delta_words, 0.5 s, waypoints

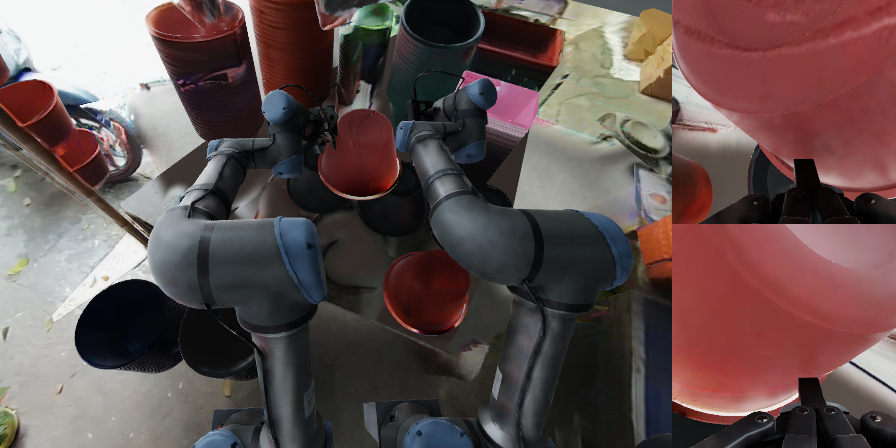R 227 729 732, -47 81 36, -11 -46 88, 0. L -16 729 703, 36 81 46, 11 45 -88, 0. Camera 1070, 2 88 47, 100 -2 0

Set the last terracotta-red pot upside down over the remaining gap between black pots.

R right 26 up 38 near 16 tipnear 1 cw 1 L left 7 up 39 near 17 cw 1 open 1
